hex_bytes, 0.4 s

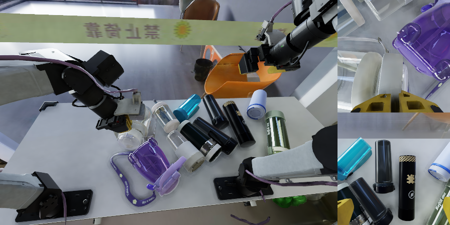R 307 244 405, -6 88 46, 99 0 13, 94. L -112 379 260, 44 90 2, 1 2 -100, 6. Camera 542, 4 76 65, 100 -5 0

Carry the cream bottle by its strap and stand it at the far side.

8008008008008008000009A26355018197CC824FFF
